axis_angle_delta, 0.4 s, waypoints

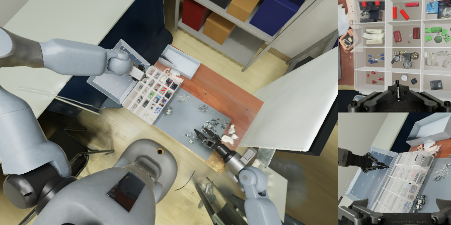R 415 -106 199, 22 90 -37, 45 -43 -78, 103. L 511 328 75, 29 -2 -96, -96 -2 -29, 4. Camera 297 -17 896, 14 11 -98, 58 -82 -1

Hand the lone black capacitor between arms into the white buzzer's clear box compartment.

right position: 0.0 0.0 0.0
left position: 0.4 0.0 -0.9; rotation: 0.88 -0.46 -0.11 0.1; gripper: 0.0
